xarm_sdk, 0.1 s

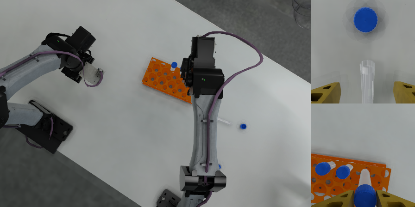R 440 -58 177, 33 12 -94, 35 -94 1, 20. L 239 297 40, -2 1 -100, -100 -4 2, 51. Camera 211 -50 971, 8 5 -100, 55 -84 0
right.set_servo_cartesian([439.6, -58.0, 176.9, 179.6, -20.6, 20.3])
right.set_gripper_position(182)
left.set_servo_cartesian([239.4, 296.8, 40.3, 179.1, 0.5, -87.8])
left.set_gripper_position(461)

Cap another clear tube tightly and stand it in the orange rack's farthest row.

right.set_servo_cartesian([440.2, -60.0, 161.4, 179.6, -18.1, 20.4])
right.set_gripper_position(76)
left.set_servo_cartesian([238.5, 298.4, 22.6, 179.0, 0.5, -88.3])
left.set_gripper_position(465)
